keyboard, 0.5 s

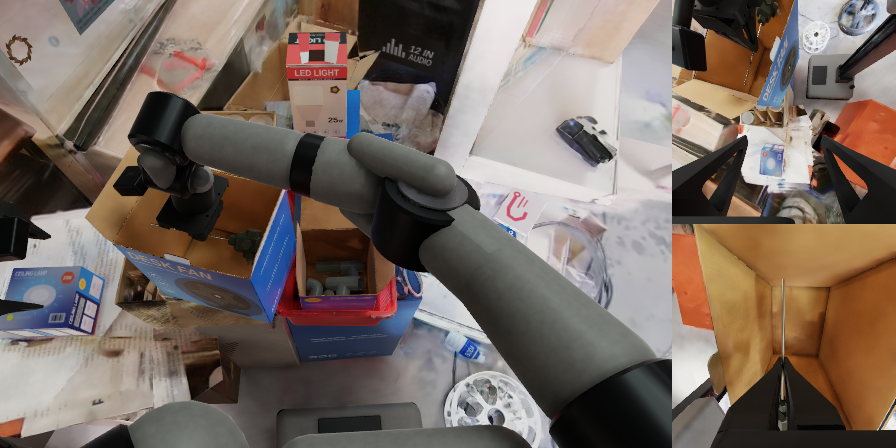R -215 595 315, -16 98 -7, 24 11 96, 3. L -383 501 210, 40 89 20, 11 17 -98, 89. Camera 1023, 0 87 48, 100 0 0

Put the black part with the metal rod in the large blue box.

R> a2 f109 s6 q1 l1 x3
